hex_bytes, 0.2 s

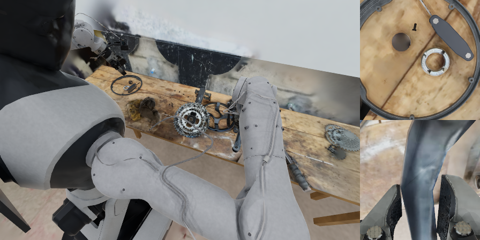R 261 534 368, 23 96 19, 85 -10 -52, 28. L -335 529 794, 48 87 14, 28 0 -96, 89. Camera 658, -1 79 61, 100 1 0

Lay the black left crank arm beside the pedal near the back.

9A15F26D488B88A566FFF800800800800800800402
